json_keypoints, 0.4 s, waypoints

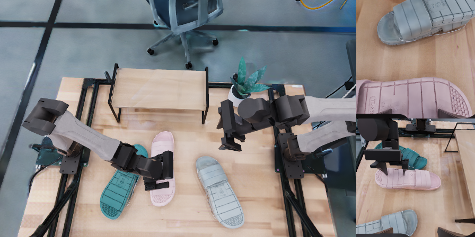R -13 -127 263, -3 73 -68, 100 4 0, 73. L -113 90 75, -1 -60 -80, -100 -3 4, 74. Camera -314 23 1041, 43 0 -90, 2 -100 1
{"right": {"points": [-9.9, -214.9, 345.1, -59.8, -129.0, 263.4, 32.8, -125.3, 263.3]}, "left": {"points": [-111.2, 161.3, 171.6, -159.6, 87.9, 77.4, -65.8, 91.2, 73.5]}}

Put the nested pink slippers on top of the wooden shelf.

{"right": {"points": [-9.9, -215.0, 345.0, -59.8, -129.1, 263.3, 32.8, -125.4, 263.2]}, "left": {"points": [-65.2, 175.7, 211.9, -117.2, 101.8, 120.0, -23.4, 104.0, 113.4]}}
